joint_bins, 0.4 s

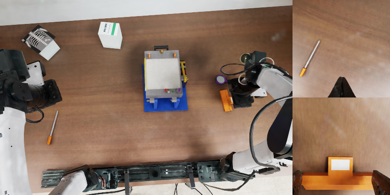R joints -17 102 57 -44 4 71, 286 -349 35, 1 -7 -100, -100 -2 -1, 75. L joints 15 74 76 -71 -2 -4, 269 324 238, 33 10 -94, 30 -95 0, 0. Camera 61 30 791, 31 -1 -95, -7 -100 -1

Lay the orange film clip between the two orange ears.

128 129 126 130 128 128 202 128 128 128 128 128 128 0
